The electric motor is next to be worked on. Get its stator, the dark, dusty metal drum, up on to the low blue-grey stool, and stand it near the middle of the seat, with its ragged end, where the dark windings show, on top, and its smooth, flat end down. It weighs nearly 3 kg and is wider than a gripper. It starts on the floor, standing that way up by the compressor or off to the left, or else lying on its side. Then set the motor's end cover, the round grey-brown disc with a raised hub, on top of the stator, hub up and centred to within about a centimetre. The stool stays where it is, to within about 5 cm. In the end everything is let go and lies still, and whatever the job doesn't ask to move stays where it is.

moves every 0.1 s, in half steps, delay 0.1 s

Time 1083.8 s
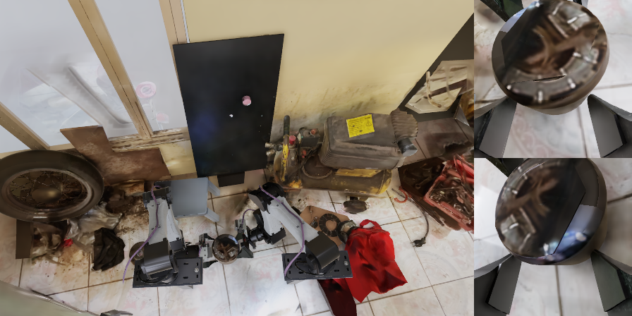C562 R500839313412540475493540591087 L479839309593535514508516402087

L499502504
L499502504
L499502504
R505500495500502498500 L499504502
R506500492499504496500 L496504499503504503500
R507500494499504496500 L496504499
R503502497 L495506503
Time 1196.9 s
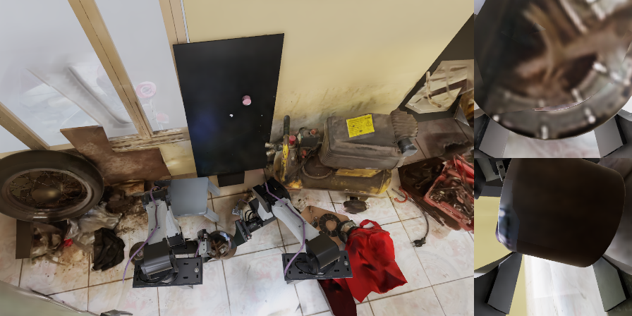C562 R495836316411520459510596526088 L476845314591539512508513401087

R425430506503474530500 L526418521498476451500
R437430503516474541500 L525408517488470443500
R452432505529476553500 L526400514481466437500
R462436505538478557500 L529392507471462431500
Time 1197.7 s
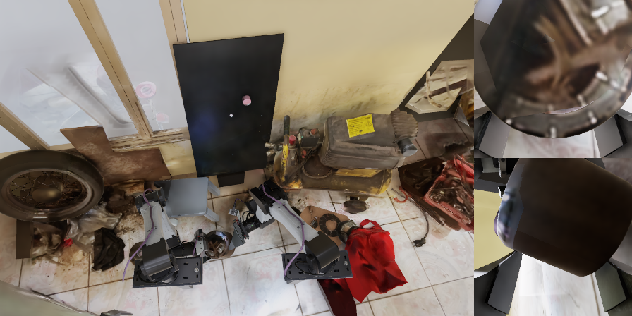C562 R492836315411518458500593538088 L474843313592535519519505402087

R476432494542478556500 L529378509474460434500
R473432492547478557500 L529378509479460437500
R470434497552476555500 L526380514481462439500
R467436500554476553500 L524382523488464441500
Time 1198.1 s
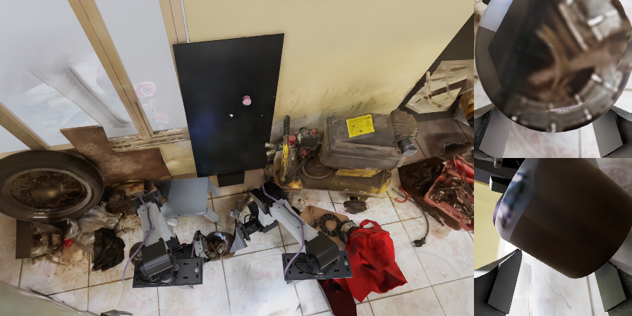C562 R493835313410517460495587549088 L475840310592532524526499403087

R464438505560476551500 L522386530492466442500
R462442505553474547500 L521388536497468447500
R460444504547472542500 L520388538500472449500
R460448504543470541500 L520388540502474450500
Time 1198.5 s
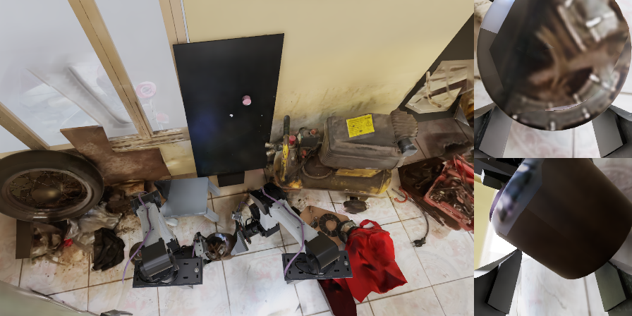C562 R494836312410519462493581558088 L475839309591533526527500404087

R459450502542472537500 L521388542504478450500
R466452496532472538500 L523386544506480449500
R473452490525472537500 L527386545510484446500
R478460493517474535500 L527396545514486447500
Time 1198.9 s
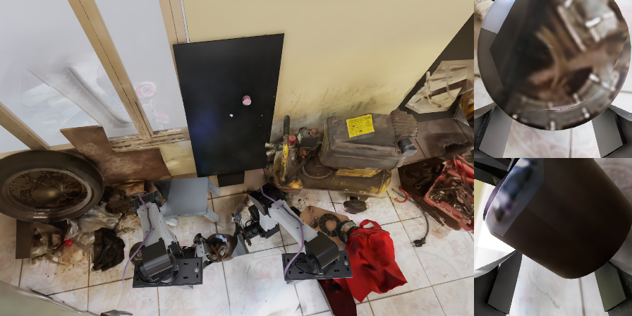C562 R494838311411523461492576564088 L475839308589536527528503404087

R486468491509476531500 L529404542516490449500
R489476497506480523500 L526414539511488450500
R491482498503484520500 L526420533507488451500
R493484496502486518500 L525426529503488452500
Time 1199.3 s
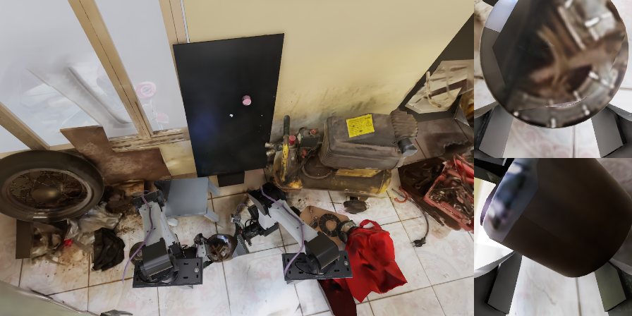C562 R495840311412525459492577563088 L476839309589537526526505404087

R493482496502488518500 L523432527501488454500
R494484493504490516500 L521440526500490459500
R494488493506490515500 L518446524499490463500
R494492493507490513500 L515452521498492467500
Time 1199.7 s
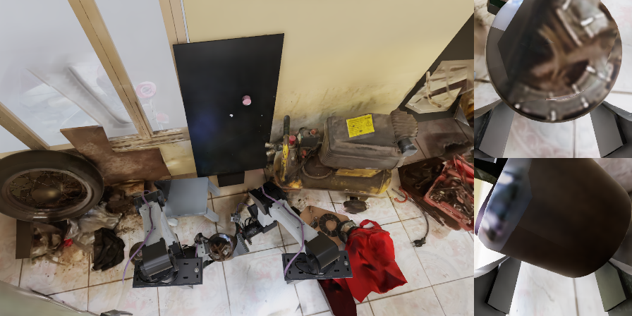C562 R496842312413527459495579562088 L476838309590534526526505404087

R493494496507492511500 L513458520499492471500
R493496498506492507500 L511464518498492474500
R492494500507492511500 L509466518498492476500
R490494500509492510500 L509464518498492476500
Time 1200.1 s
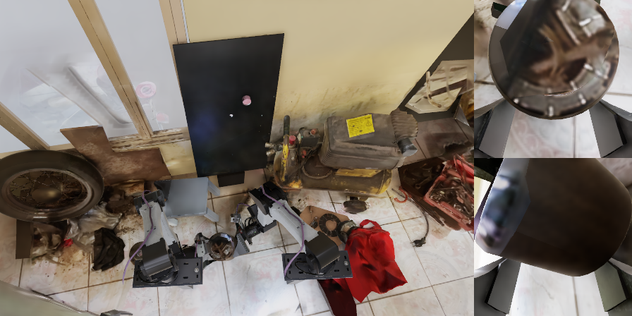C562 R496843312414528458496580560088 L476838309591533526526504404087

R490494500509492510500 L509464518498492476500
R490494500511494512500 L509464518498492476500
R490494500511494512500 L509464518498492476500
R490494500511494512500 L509464518498492476500
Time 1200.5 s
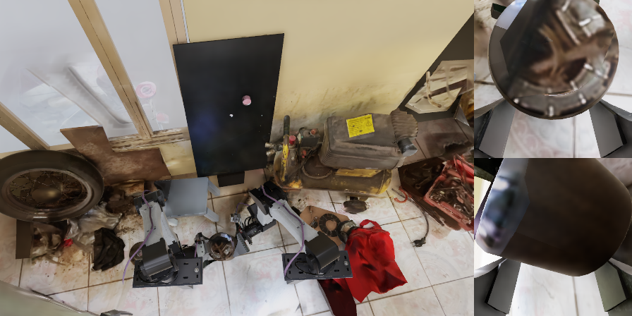C562 R496843312414528457496580560088 L476838309591533526526504404087

R491494498509494510500 L509464518498492476500
R491494498509494510500 L509464518498492476500
R489494498511494510500 L509464518499492478500
R490494500511494512500 L509464518499492478500
